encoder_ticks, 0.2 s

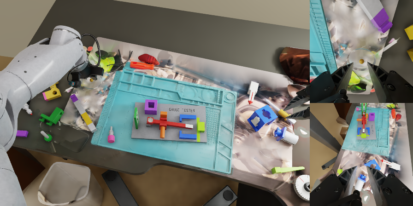R joints 17 -35 -40 -68 49 -10 74, 443 -286 170, -6 50 -86, 99 10 -1, 23. L joints 17 -45 4 -52 77 -54 -11, 563 359 32, 26 -2 -97, 1 100 -1, 35. Camera 83 40 790, 47 7 -88, 16 -99 0
2236,1655,1593,1276,2601,1934,2887,23,2242,1533,2096,1454,2920,1432,1919,35

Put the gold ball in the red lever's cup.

2236,1655,1593,1276,2601,1934,2887,24,2225,1517,2151,1479,2909,1450,1942,34
